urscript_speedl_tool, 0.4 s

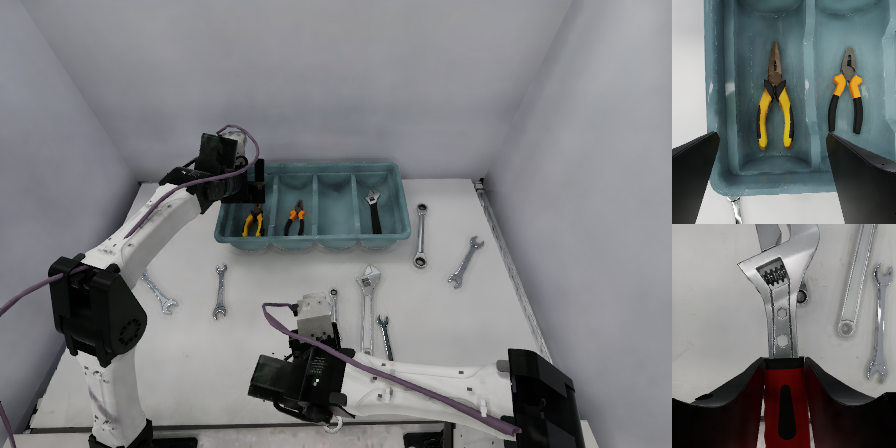R -23 682 209, -1 71 70, 98 -12 14, 33. L -234 615 582, 0 65 76, 100 0 0, 91. Camera 799, 0 79 62, 100 0 0

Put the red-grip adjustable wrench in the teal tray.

speedl(in_tool([-0.002, 0.002, -0.001, -0.01, -0.01, -0.01]), a=5) # right
rq_move(255) # right
speedl(in_tool([-0.002, 0.001, -0.004, 0.00, 0.00, 0.00]), a=5) # left
rq_move(0) # left
